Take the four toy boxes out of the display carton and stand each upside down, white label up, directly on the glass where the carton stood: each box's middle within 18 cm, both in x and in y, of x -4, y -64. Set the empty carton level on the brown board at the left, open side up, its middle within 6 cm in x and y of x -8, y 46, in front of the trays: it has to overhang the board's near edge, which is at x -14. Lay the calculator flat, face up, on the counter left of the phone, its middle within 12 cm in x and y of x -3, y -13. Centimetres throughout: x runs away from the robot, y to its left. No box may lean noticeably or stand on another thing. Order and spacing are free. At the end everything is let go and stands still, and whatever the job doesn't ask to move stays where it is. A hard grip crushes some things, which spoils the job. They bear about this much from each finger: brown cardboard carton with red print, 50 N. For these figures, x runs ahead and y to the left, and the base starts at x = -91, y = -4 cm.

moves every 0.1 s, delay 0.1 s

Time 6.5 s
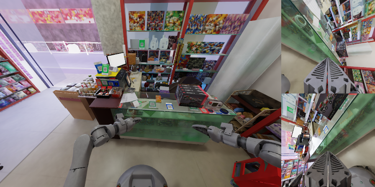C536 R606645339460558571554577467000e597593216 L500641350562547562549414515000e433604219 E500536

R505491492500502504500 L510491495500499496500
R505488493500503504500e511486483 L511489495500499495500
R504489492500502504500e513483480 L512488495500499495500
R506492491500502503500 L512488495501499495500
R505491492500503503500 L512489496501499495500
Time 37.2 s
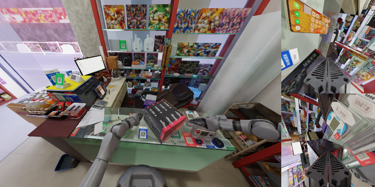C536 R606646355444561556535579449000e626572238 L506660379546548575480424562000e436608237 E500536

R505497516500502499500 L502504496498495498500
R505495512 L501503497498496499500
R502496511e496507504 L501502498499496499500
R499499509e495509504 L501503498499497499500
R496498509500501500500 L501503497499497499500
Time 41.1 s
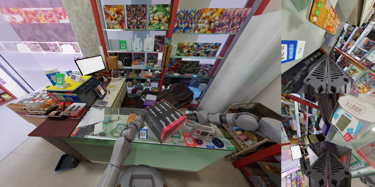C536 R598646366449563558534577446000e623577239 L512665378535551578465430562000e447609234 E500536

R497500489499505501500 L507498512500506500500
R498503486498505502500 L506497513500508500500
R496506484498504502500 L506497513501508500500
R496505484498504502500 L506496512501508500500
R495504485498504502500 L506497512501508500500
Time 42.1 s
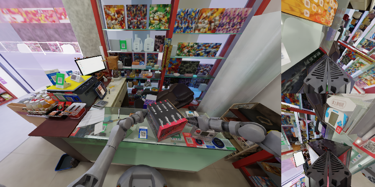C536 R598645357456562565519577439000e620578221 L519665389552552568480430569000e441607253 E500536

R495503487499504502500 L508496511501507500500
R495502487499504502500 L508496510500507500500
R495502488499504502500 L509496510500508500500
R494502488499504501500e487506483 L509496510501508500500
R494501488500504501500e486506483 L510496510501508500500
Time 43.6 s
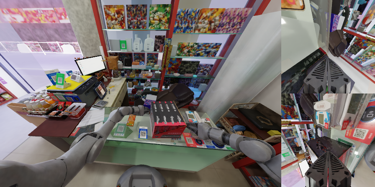C536 R595647346467561572500576435000e608582202 L528665400571552548502430572000e437591287 E500536

R505500507 L500497498
R500502509500498500500 L501498498
R497503513499499500500 L500499498500499500500
R498503515 L500499498
R500503516499499500500 L499500498
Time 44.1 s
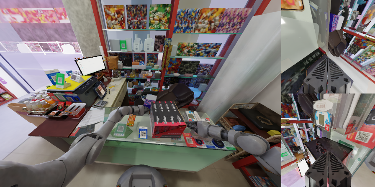C536 R597649351465562570501575434000e611583209 L528664400571551549502430571000e436592287 E500536

R501504516498499500500
R501503517 L499500499
R500503516499500499500e499508517 L498500498
R500503515e498508516 L498500498
R501503516499500500500 L498499499
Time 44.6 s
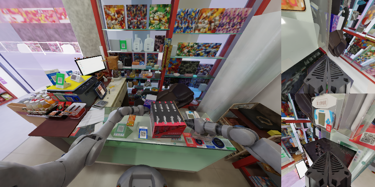C536 R597652357464564568502573431000e613586217 L527664400570551549501430572000e436593286 E500536

R502504515
R502502516499500500500 L498499500
R501503516 L498500499
R501503517499500500500
R501503517498500500500 L499500499500499500500
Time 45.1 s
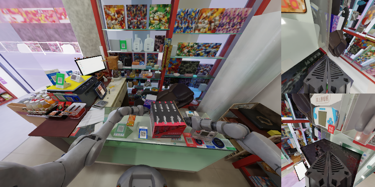C536 R596656364464566566501571429000e613588225 L526664400570552549502430571000e436593286 E500536

R501502517e496507521 L498499499
R502501516500499499500e496507518 L498500500
R499502515499499500500 L498501500
R499503515 L498502501
R500502516499500500500 L499502501
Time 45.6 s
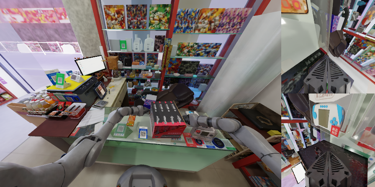C536 R597659370463568563501568427000e612590234 L526665399570552549501430572000e436593285 E500536

R501502516 L500501501
R501502517499499500500 L501501501
R501503517 L501501500
R500501517499499499500 L501501500
R500501515
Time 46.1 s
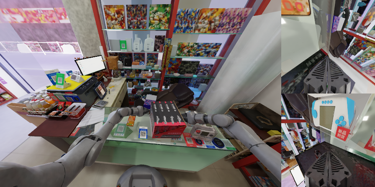C536 R596662377463570561501566425000e611591243 L525666399570552549500431572000e436593285 E500536

R501501516499500500500 L501501500
R501503515 L501501501
R499502516499499500500 L501502501
R499502516 L501501501
R500501517499499500500 L502501500
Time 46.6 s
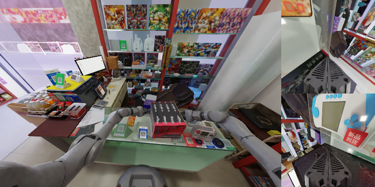C536 R597665383463572559501563423000e609592252 L525668400570552549500431572000e436592286 E500536

R499502516 L502501500
R499502517e498496519 L502501500
R499502515499500500500e499495518 L502501500
R502499515 L502500500
R502499514 L502500500
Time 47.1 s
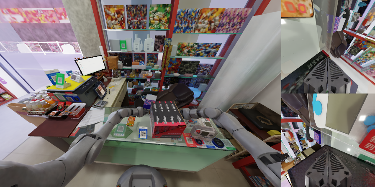C536 R596668390462574556501561421000e607591261 L525669399570552549500431572000e436592287 E500536

R499501511500499500500 L502500500
R498501511 L502500500
R499500510499499500500 L502500501
R499500509 L502500501
R499499508 L502499500
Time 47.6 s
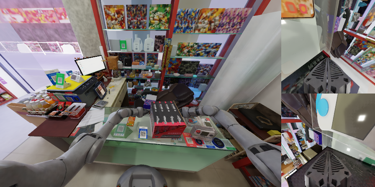C536 R596670394462574555501560420000e605590268 L525670399570552549500431572000e436591287 E500536

R499500507 L502499500
R498500507 L502499500
R498500506500499500500e502495508 L502500500
R498499505e502494507
R504496507
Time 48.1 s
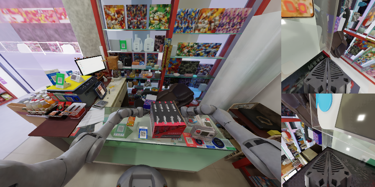C536 R595671396462575554501559419000e604589272 L525670400570552549501430572000e436591288 E500536

R502497506
R499499504 L501500500
R498499504500499500500
R499500503
R499499503
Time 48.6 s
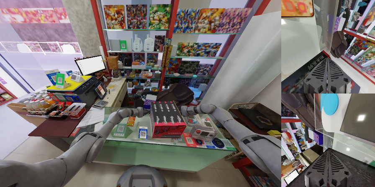C536 R596671399462575554501559419000e603588276 L526670400570552549501430572000e436591288 E500536

R499500503 L500501500
R498500503
R498499503500500499500
R499499503
R500501502
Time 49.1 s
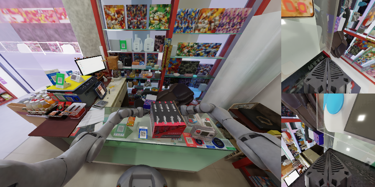C536 R596671400462575554501559419000e602587277 L526670400570552549501430572000e436591288 E500536

R500502502
R499500503
R499499503500499500500 L500501500
R499499502e502495505
R499498501
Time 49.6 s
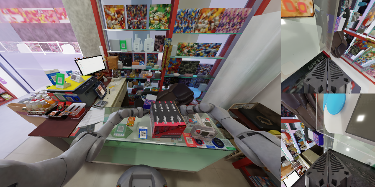C536 R596673400462576553501558418000e601587279 L526671400570552549501430572000e437591289 E500536

R503496502
R502497502
R501498502
R501498502
R501498501
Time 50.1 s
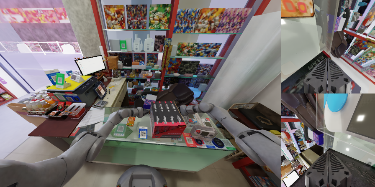C536 R596672401462576553502558418000e602586279 L526671400570552549501430572000e437591289 E500536

hold
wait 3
R498500499 L502499499
R496500499 L503499499
R495501498 L503500498500499500500
R496500498 L502502497
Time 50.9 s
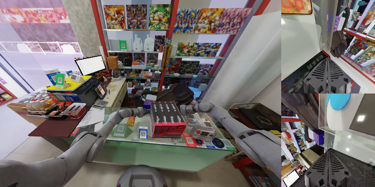C536 R595672401462576553502558419000e602586279 L527670400570551550501430571000e437591289 E500536

R496500498 L501503497
R496500499 L500502498
R497500499 L500502499
R497500499500499501500 L501502498
R496500498 L501502498
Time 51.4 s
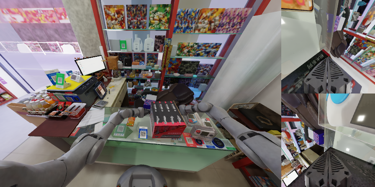C536 R594672401462576553502558419000e602587278 L528670399570551550501430571000e437592287 E500536

R494499499 L501502498
R493499500 L502502498
R495500499 L502501498
R494500499 L502501498
R493500498 L502501497
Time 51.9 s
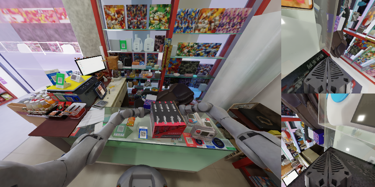C536 R593671401462576553502558419000e602587278 L528670399570551550500430571000e438592287 E500536

R493500498 L502501497
R492500498 L503501497500499500500
R491500498 L504501497
R491500498 L504501496
R490500498 L504501496
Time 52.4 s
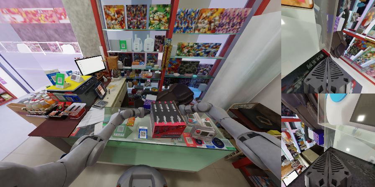C536 R591672401463576553502558419000e601588277 L526671399569551552500429571000e436594285 E500536

R490500498 L504501496
R490500498 L504501496
R490500498 L505501496
R490500498 L505501496
R490500498 L504501496
R490500498 L504501496
R490500498 L504501496
R490500498 L504501496
R490500498 L504501496
R490500498 L504501496
R490499498 L504501496
R490500498 L504501496
R490500498 L504501496
R489499497 L506501497
R487499495500499501500 L507500497499502499500
R487499496 L507500497
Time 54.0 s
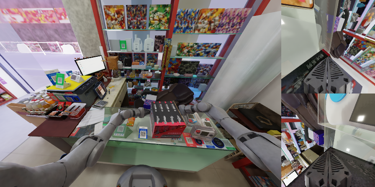C536 R591672401463576554501558419000e601589276 L526671399568551552499429571000e436594285 E500536

R487500496 L506499496
R488493498503498502500 L507493497501502499500
R488487500506498502500 L507487498503502499500
R488483502508498502500 L507483498504501499500 B502499507
R488484502507498502500 L507485498503501499500 B501499506
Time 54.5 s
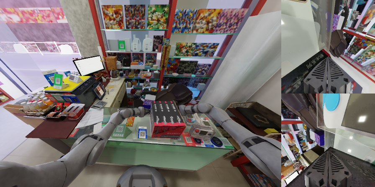C536 R591670401464574557501561421000e602590272 L526669400569551552500428569000e436594286 E500536

R487485502507497502500 L505486500503501499500
R487483504507497502500 L505484502505501499500
R486481505508497502500 L505482503505501499500
R486481505509497502500 L505482503505501499500
R486482504508497502500 L504484503504501499500
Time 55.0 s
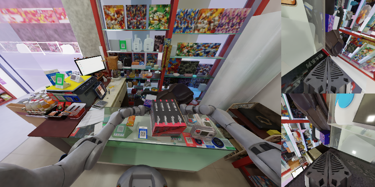C536 R591664403464567565501570428000e605590267 L527662402569547555501423564000e435595283 E500536

R486483505507497501500 L504485505504500499500
R486483507508497501500 L504484507505500499500
R486483509508497502500 L504484508506500498500
R486483509508497502500 L505484507505501499500
R487483509508498502500 L506484507505502499500
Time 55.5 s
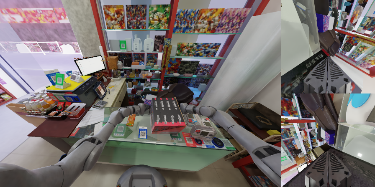C536 R591658407464559572502578437000e606591264 L527657406568543559500419558000e434595283 E500536

R487484508507498502500 L506485506505502499500
R487486507506497502500 L505485506505501499500
R487484508506497502500 L505485507505501499500
R487483510507497502500 L505483509505501499500
R487483510508497502500e492504504 L505483509505501499500
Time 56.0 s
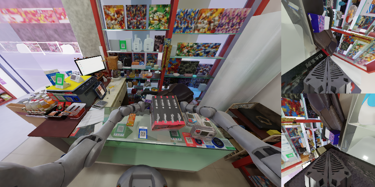C536 R591653412464552578502584445000e605591264 L527652410569538562500415552000e434594285 E500536

R487483510507498502500e492504504 L505484508505501499500
R486483510507498502500 L505484508505502499500
R487489506505498502500 L505488504504502500500
R487488506505498502500 L505487504504501500500
R487486507505497502500 L505486506504501499500
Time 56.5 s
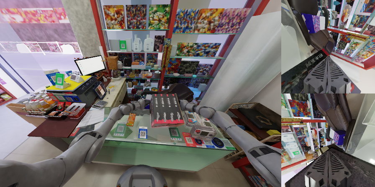C536 R591647416464544582502588453000e603592266 L527647414569534564501411546000e434591288 E500536

R487483508506497502500 L505484508505501499500
R487482509506497501500 L505483509505501499500
R486483509506497501500 L505483508505501499500
R486483509506497502500 L505483507505501499500
R487487506505498502500 L505486505503501499500
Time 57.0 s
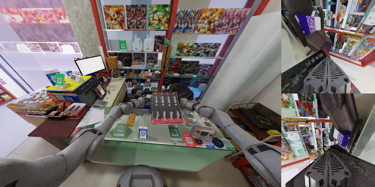C536 R591642421464537586502592461000e602592268 L527641419569529567501408539000e434589291 E500536

R487487505505498501500 L505486504503501499500
R487485506505497501500 L505484505504502499500
R487483507505497502500 L505483506505502499500
R487482508505497502500 L505482506505501500500e503497504
R487483507505498501500 L505482506505501500500e504498503
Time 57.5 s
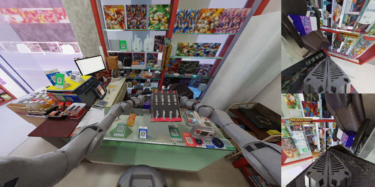C536 R591636425464531588502595468000e602592270 L527636423569525568501406534000e434587293 E500536

R487483507505498501500 L505482506504501499500
R488482505504498501500 L506481503503501498500
R488480502503497502500 L506479501503501498500
R488479501502497502500 L506478499503501499500
R488480500502497501500 L505481499
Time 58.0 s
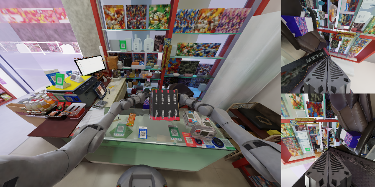C536 R591630427464526590502596473000e602591271 L527629425569521569501404528000e435587294 E500536

R487483499502497501500 L505484499
R488488492 L505488492
R488490487500498501500 L505490486499501498500
R488492483499498501500e503505483 L505492483
R487493483498497501500e502505485 L505492483498501498500
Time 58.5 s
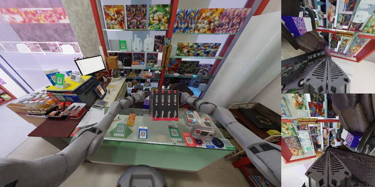C536 R591624426464526590502596473000e604591267 L527624423569521570502404528000e434590290 E500536

R486497483497497502500 L504495482497501499500
R486499482496497502500 L503497482496501499500
R487500480495497501500 L504498481495501499500
R487501480495497500500 L504498481495501499500
R487502482495497500500 L504499483495501499500
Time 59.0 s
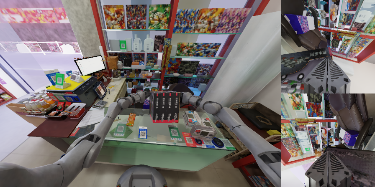C536 R591621418464531588501594467000e607591260 L527621416569526568502406534000e433595282 E500536

R487503481494497501500 L505499482494501499500e507510485
R487504480493497501500 L505500481493500499500e508511485
R488505479493497500500 L506501480493500499500
R488505479493497500500 L506501479493501499500
R488506480493497500500 L506502481493501499500
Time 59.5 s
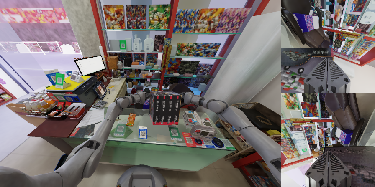C536 R591620412464538585501591459000e610590256 L527621410568532566501409542000e434599277 E500536

R488506480493497500500 L505502481493501499500
R488506480493497500500 L505502481493501499500
R488507481493497501500 L505503481494501499500
R488507482494497501500e498503495 L505503483494501499500
R488507483494497500500e496505496 L505503484494501499500
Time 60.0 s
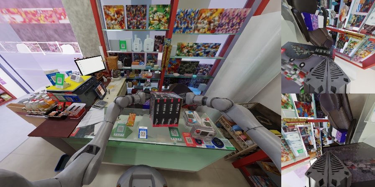C536 R591620406464546581501587451000e612588252 L527620403568538563501414551000e436601273 E500536

R487507485495498501500 L505503486495501499500
R487506487496498501500 L505503488496501499500e492499498
R487506487496497501500 L505503488496501499500e490498499
R487506487496497501500 L504503488497502499500
R487506487496497501500 L504503488497502499500
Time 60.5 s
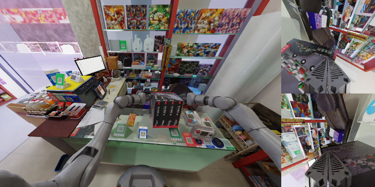C536 R591620402464551578501584446000e612589251 L527620399569541560500417556000e434601272 E500536

R488506488496497501500 L505503488496501499500
R489506489497497501500 L506503489496501499500e491498500
R489506490497497501500 L506503489497501499500e488496502
R489506490497497501500 L506503490
R490505491497498501500 L507503490498502500500 B501499507
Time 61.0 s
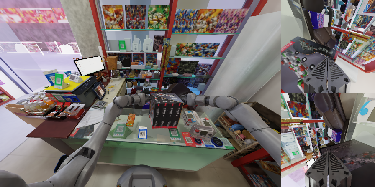C536 R590621398463554576501582442000e613588250 L526621397568543559500419559000e431600272 E500536

R492504492 L508502489497502499500 B501499509
R492503493 L509502489497502499500e489496503 B501499511
R492503494498498501500 L508501490498502498500e486494504 B501499513
R490502494498497501500 L506501491 B501499514
R489502494 L506500492498502499500 B501499513
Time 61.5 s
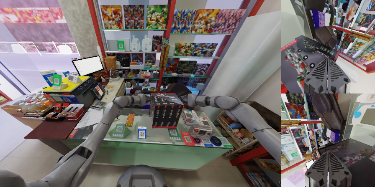C536 R591622397464556574501580440000e613588249 L527621395568544558500420561000e427599272 E500536

R490501494 L506500492 B501499514
R490501494499498500500 L507500492e490495504 B501499511
R500500500500500500500 L500500500500500500500 B500500500
R500500500500500500500 L500500500 B500500500
R500499505 L504498498
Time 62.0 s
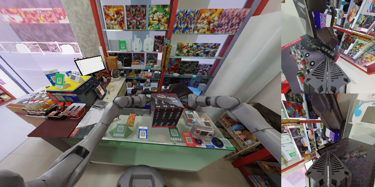C536 R591623396465557574501579439000e614588249 L527622394568545557501421562000e424598273 E500536

R499499505 L503499498
R498499503 L503499498
L503499498e505503498
R498501500 L502499498e505503498
R498501500 L503499498
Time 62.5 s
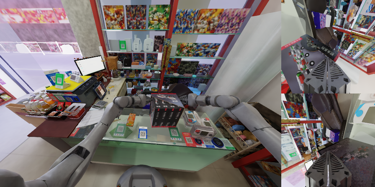C536 R592622397465557574501579439000e614588250 L527622393568545557500421561000e425598273 E500536

R498501500 L502500498
R498501500 L502500499
R497501500 L502499499499501499500
R496501500 L503499499
R495501499499498500500 L504499499
R495500499 L504499499e493494507
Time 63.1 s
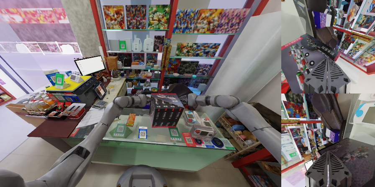C536 R592622397465557574501579439000e614588250 L527622393569545557500422562000e425598273 E500536

R494500499 L504499499499501499500e490492509
R492500498 L503499500
R491500498500497501500 L504498500
R490500498500497502500 L504498500499501499500
R490500498500497502500 L504498499e495495506
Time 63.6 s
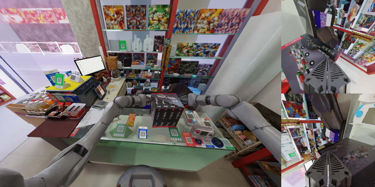C536 R592622397465558573502579438000e614587251 L528622393569545556500422563000e422596275 E500536

R489500497 L505498499e493494507
R488500497500497501500 L505498499499501499500
R487500497499497501500 L506497498
R486500497499497501500 L507497498
R487500497500497501500 L507497498
